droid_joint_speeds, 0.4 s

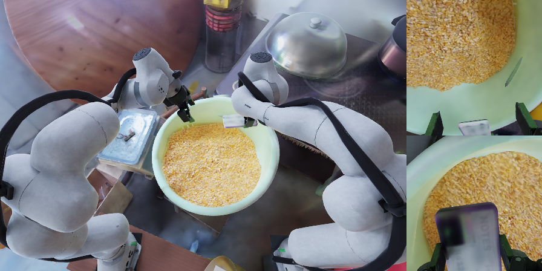R joints 2 0 23 -116 0 116 110, 500 -149 701, 1 1 -100, -99 -10 -1, 66. L joints 15 -6 -37 -118 -30 122 -101, 497 78 744, 3 -42 -91, 100 6 0, 87. Camera -92 -3 1528, 52 3 -85, 4 -100 -1

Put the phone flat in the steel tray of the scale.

[0.12, 0.17, 0.09, 0.20, -0.07, -0.05, 0.21, 0.70, -0.09, 0.11, -0.12, 0.14, 0.14, 0.06, -0.33, 0.00]
